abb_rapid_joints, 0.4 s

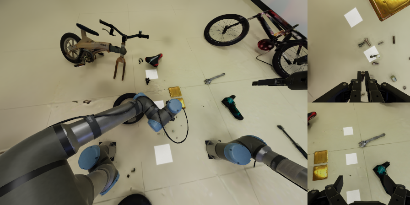R joints -73 -54 -111 -79 82 14, 370 -517 422, 48 -2 -87, 0 -100 2, 88. L joints -139 -103 -110 -58 90 -25, 245 -28 93, 0 0 -100, -40 -92 0, 11. Camera 105 87 807, 37 -3 -93, -1 -100 3
T_ROB_R: MoveAbsJ [-73.1,-53.6,-110.7,-79.2,82.0,14.4], vmax, fine, tool0;
T_ROB_R: g_MoveTo 87.5;
T_ROB_L: MoveAbsJ [-138.5,-103.2,-110.0,-58.4,90.0,-25.2], vmax, fine, tool0;
T_ROB_L: g_MoveTo 10.9;

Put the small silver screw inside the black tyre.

T_ROB_L: MoveAbsJ [-123.4,-93.1,-121.8,-56.5,90.6,-0.7], vmax, fine, tool0;
T_ROB_L: g_MoveTo 0.0;
